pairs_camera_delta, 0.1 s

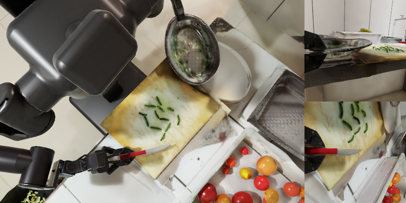R -85 212 931, 79 -4 61, 23 94 -24, 16. L 124 -365 1021, 32 95 4, -10 -1 99, 8. Camera 1014, 0 -17 -99

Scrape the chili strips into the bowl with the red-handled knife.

R: position x=+10 y=+4 z=+0 rotation rx=-3.1 ry=+0.4 rz=-4.1 grip=-16 | L: position x=-35 y=-25 z=+5 rotation rx=+0.9 ry=+1.8 rz=+12.4 grip=-8
